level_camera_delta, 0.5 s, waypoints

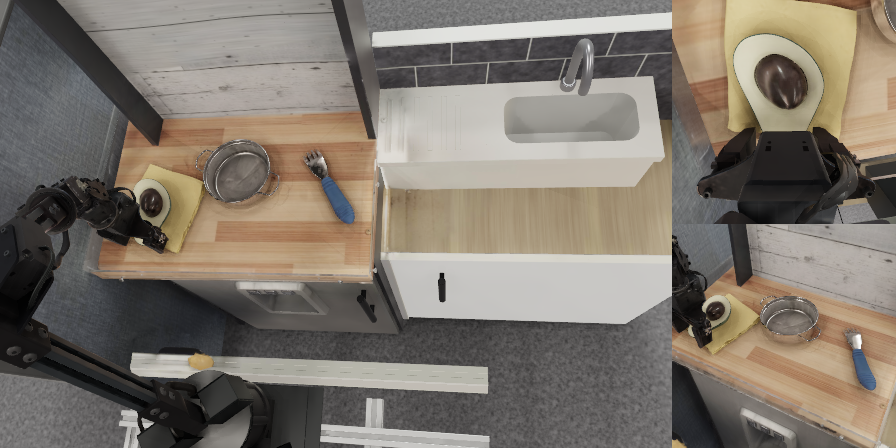R -405 679 254, 1 100 0, 97 -1 -26, 51. Camera 700, -17 92 35, 98 18 0

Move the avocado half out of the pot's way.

R501499504498501499500
